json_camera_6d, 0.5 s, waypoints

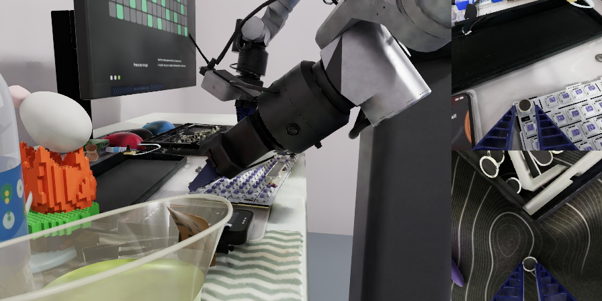R 47 -67 1172, -21 98 7, -53 -17 83, 15. L -38 47 560, -70 46 54, 53 -17 83, 26. Camera 184, 0 -98 -20
{"right": {"position": [0.047, -0.067, 1.172], "rotation": [-0.823, -0.138, -0.550, -0.527, -0.173, 0.832], "gripper": 0.015}, "left": {"position": [-0.038, 0.047, 0.560], "rotation": [-0.479, -0.869, 0.126, 0.530, -0.172, 0.830], "gripper": 0.026}}

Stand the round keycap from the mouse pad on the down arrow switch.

{"right": {"position": [0.062, -0.095, 1.110], "rotation": [-0.766, -0.115, -0.633, -0.613, -0.166, 0.772], "gripper": 0.009}, "left": {"position": [-0.041, 0.005, 0.607], "rotation": [-0.564, -0.722, 0.400, 0.664, -0.108, 0.740], "gripper": 0.026}}
